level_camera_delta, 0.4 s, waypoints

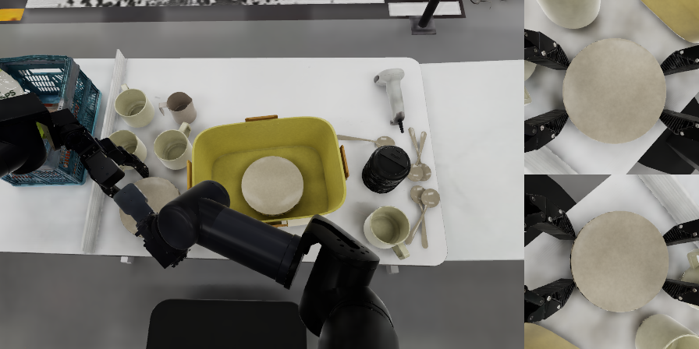R -267 835 156, -22 95 23, 73 0 68, 62. L -383 832 283, 18 97 -18, -73 1 -68, 62. Camera 845, -5 94 35, 100 5 0

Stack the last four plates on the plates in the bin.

R500502500499499501501 L499502501497499497500
